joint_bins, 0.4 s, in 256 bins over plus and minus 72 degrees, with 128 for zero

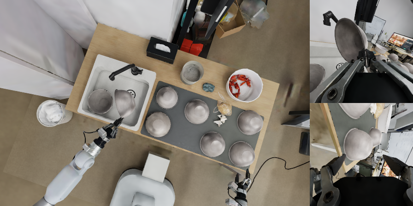R joints -106 25 69 115 -18 -14 -32, 492 -504 108, 83 -11 -54, 54 -6 84, 101. L joints -9 0 52 -111 -101 -8 5, 594 311 276, 91 -41 -8, -37 -88 28, 7. Camera 649 139 1324, 8 2 -100, 29 -96 1

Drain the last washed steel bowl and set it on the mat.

128 128 128 128 128 128 128 255 136 123 136 140 74 114 172 0
